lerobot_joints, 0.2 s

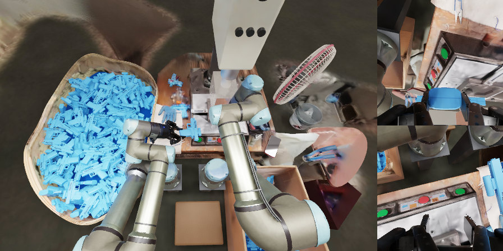R joints -82 -53 -121 -95 100 23, 247 -183 286, -2 19 -98, 24 95 18, 54. L joints 82 -146 152 -121 -135 57, 198 50 237, 21 -74 -64, 96 27 0, 46. Camera -191 32 1082, 46 -2 -89, -1 -100 2
{"right_j1.pos": -81.9, "right_j2.pos": -53.4, "right_j3.pos": -121.5, "right_j4.pos": -95.1, "right_j5.pos": 100.4, "right_j6.pos": 23.3, "right_grip.pos": 61, "left_j1.pos": 81.8, "left_j2.pos": -145.6, "left_j3.pos": 151.8, "left_j4.pos": -121.5, "left_j5.pos": -135.3, "left_j6.pos": 56.9, "left_grip.pos": 53}

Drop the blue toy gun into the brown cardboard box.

{"right_j1.pos": -67.9, "right_j2.pos": -54.8, "right_j3.pos": -122.3, "right_j4.pos": -90.6, "right_j5.pos": 101.0, "right_j6.pos": 28.9, "right_grip.pos": 62, "left_j1.pos": 82.2, "left_j2.pos": -145.4, "left_j3.pos": 151.6, "left_j4.pos": -121.3, "left_j5.pos": -135.5, "left_j6.pos": 57.4, "left_grip.pos": 7}
